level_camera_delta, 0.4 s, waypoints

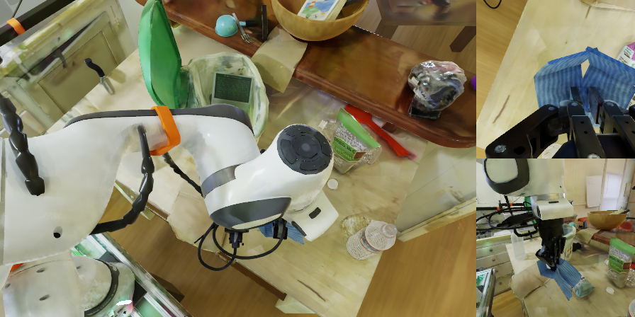R 94 664 196, 3 100 5, 10 -5 99, 12. Camera 840, 1 89 45, 100 -1 0

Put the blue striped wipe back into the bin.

R454346609510441495488
